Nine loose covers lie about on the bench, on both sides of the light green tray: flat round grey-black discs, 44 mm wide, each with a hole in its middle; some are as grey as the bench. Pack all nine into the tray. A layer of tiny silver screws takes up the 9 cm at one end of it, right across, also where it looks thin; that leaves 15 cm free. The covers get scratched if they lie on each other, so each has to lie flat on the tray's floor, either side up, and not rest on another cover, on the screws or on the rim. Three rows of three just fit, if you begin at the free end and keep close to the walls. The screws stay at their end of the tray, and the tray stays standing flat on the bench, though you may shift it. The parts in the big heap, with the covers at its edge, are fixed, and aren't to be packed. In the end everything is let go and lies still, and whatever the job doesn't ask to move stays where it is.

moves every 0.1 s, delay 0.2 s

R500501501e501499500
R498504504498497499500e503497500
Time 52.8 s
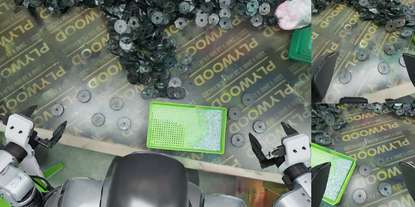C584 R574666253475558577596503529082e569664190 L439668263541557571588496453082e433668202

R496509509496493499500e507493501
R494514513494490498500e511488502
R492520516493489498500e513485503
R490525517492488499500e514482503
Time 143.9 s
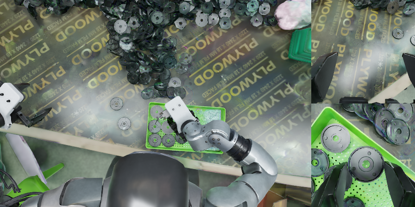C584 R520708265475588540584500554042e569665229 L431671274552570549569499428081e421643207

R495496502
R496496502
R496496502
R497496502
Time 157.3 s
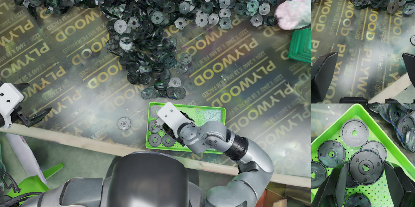C584 R517707261468588535573499568042e568665230 L430671274552570549569499428081e421643207

R508499497
R509498500501502501490
R508497501
R507498501
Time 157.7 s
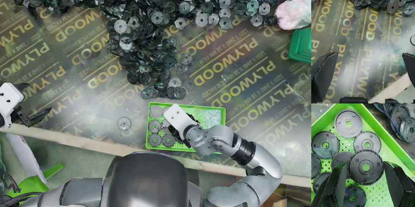C584 R521707260469588535574499567042e571663227 L430671274552570549569499428081e421643207

R507498501
R507498501
R506498501
R505498501501502501490
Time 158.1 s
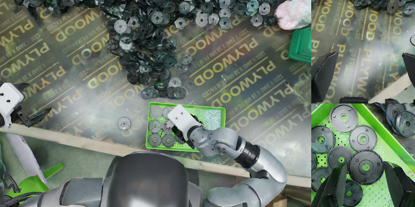C584 R523707260469588535574500567042e573661225 L430671274552570549569499428081e421643207

R505498501
R505498501
R506498501
R505498501
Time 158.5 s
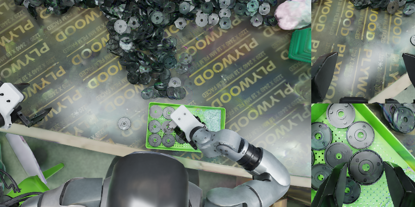C584 R525708259469588536575500566042e574660224 L430671274552570549569499428081e421643207

R505498501
R504498501
R505498501
R505498501
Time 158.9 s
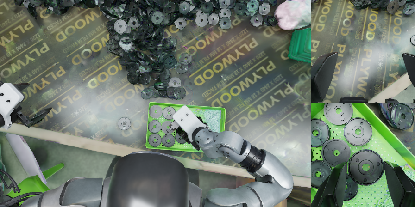C584 R526708259469588536575500566042e576659223 L430671274552570549569499428081e421643207

R506498501
R505498502
R503498502
R502498502
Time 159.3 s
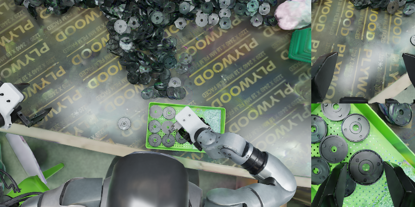C584 R528708258469588536575500566042e577658221 L430671274552570549569499428081e421643207

R502498502
R501498502
R501498502
hold
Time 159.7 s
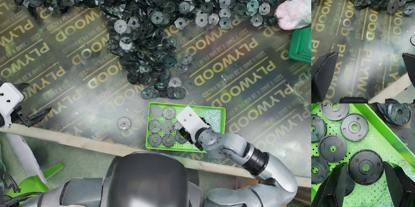C584 R528708259469588536575500566042e577658221 L430671274552570549569499428081e421643207

hold
hold
hold
hold
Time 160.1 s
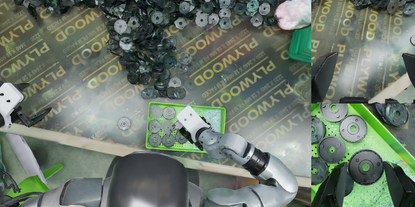C584 R528707259468587537576500565042e577658221 L430671274552570549569499428081e421643207

R501506499
R501512500
R502517501
R501518500
R501515500
R500512499
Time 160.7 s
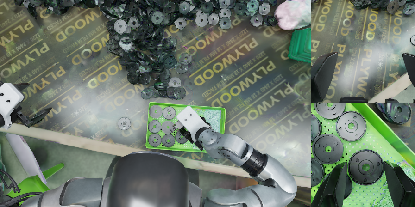C584 R529710259468587537576500565042e577659220 L430671274552570549569499428081e421643207

R499510499
R499508499
R499507499
R497504493
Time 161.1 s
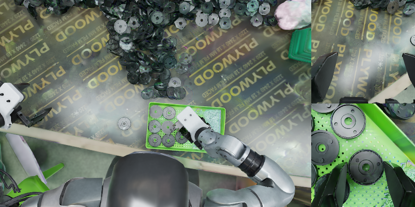C584 R529714259469587537576499565042e576660219 L430671274552570549569499428081e421643207

R493502488
R490501483
R491501485
R493500488
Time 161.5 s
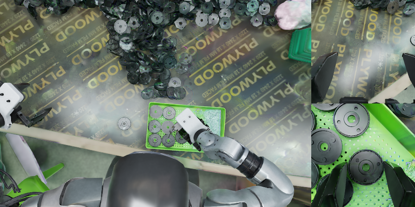C584 R528715258469587538576499565042e576661218 L430671274552570549569499428081e421643207

R494500489
R494501490
R495501491
R496501493499499500514
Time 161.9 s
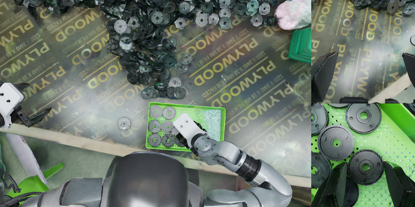C584 R526715255469587538576499565042e575662217 L430671274552570549569499428081e421643207

R497502494499500500508
R498502495499499500505
R498502496
R498501496
